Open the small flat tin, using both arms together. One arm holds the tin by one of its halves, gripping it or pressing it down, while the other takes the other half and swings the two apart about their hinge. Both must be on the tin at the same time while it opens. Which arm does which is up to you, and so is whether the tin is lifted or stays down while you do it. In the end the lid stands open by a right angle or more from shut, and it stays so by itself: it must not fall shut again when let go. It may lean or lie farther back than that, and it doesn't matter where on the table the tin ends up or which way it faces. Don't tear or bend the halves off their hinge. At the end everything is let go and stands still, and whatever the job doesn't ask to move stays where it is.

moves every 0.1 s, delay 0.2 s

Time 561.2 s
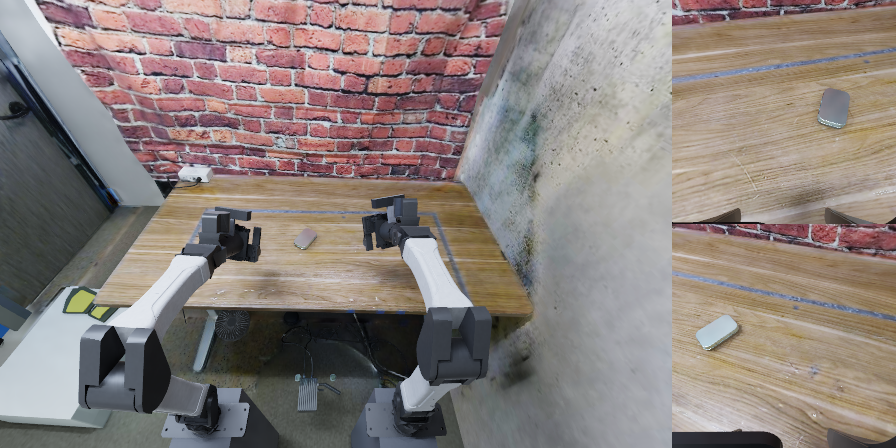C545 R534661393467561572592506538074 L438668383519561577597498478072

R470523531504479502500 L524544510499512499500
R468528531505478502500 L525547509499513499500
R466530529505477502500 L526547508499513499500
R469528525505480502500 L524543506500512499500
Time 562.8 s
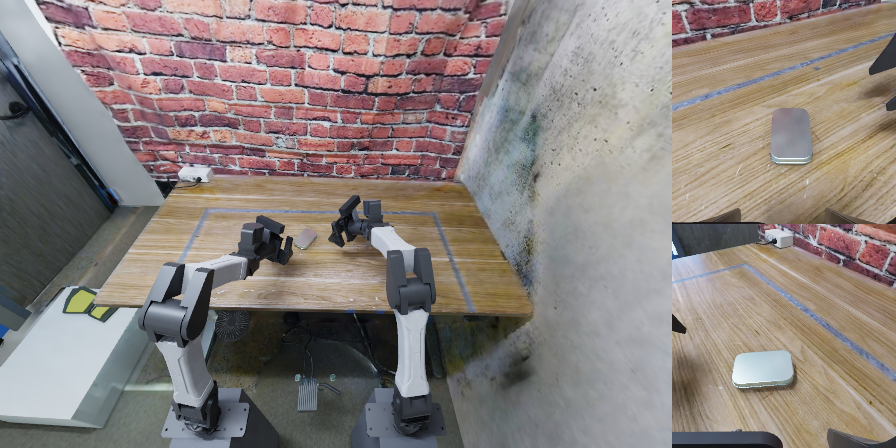C545 R502688421422541548553501585074 L460690406543545578587501451072

R486526507499497500500 L510520506497500499500
R488525505 L508520504496500499500
R489527503497499500500 L507520504496499499500
R491528502496499500500 L506520504496499499500
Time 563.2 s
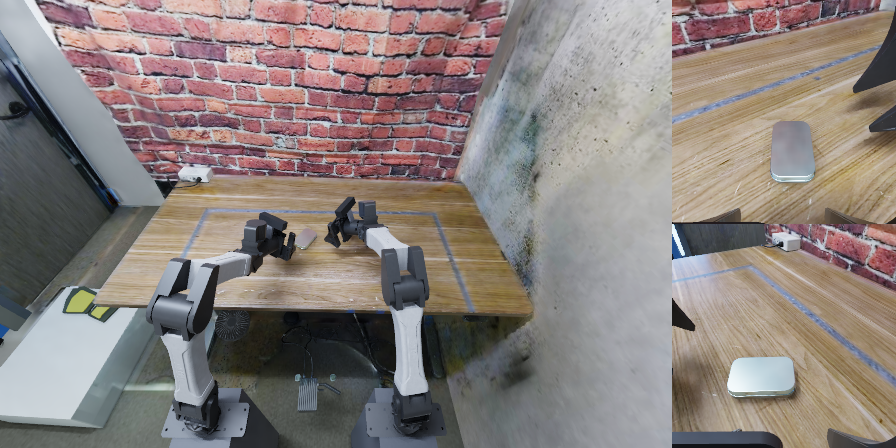C545 R499689424421539547551499586074 L461690408544544578587501450072

R494526498495499499500 L505519499496500500500
R497522495495499499500 L503519495495500500500
R498520493495499499500 L502518492494500500500
R498520493495499499500 L502518493494500501500
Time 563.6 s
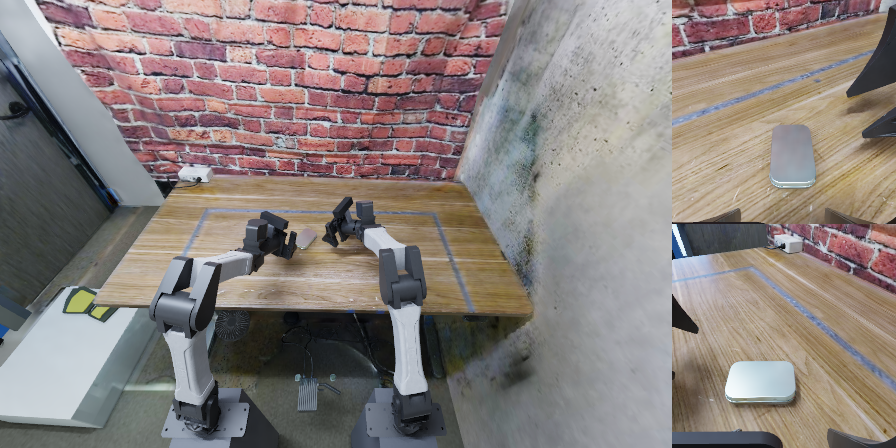C545 R498690425421539547551499586074 L462690410544543579587501450072

R498520493494499499500 L502518493494500501500
R498520493494499499500 L502518493494500501500
R498520493494499499500 L502518493494500501500
R498520493494499499500 L502518493494500501500
R498520493494499499500 L502518493494500501500
R498520493495499499500 L501518493495500500500
R498519493495499499500 L499517494495500500500
R499517494495499500500 L498515495495500500500
